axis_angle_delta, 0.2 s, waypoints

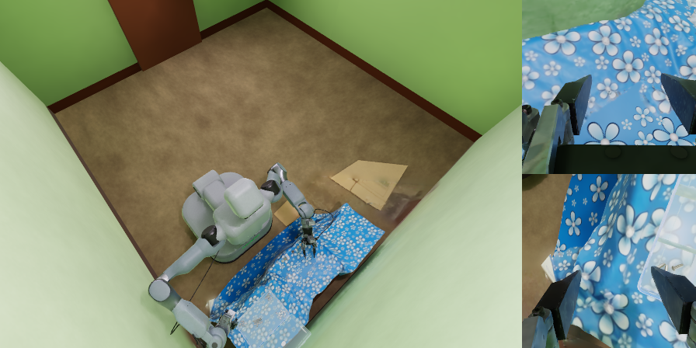R 338 -391 151, -15 30 -94, 91 41 -1, 61. L 402 197 138, 73 -54 -41, -53 -84 16, 59. Camera 440 -253 1860, -36 31 -88, 66 76 0

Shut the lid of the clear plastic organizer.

right position: -3.1 0.2 1.1; rotation: 0.69 -0.69 -0.21 0.5; gripper: 8.4
left position: 2.5 -2.6 0.6; rotation: -0.59 -0.46 -0.66 4.5; gripper: 4.9
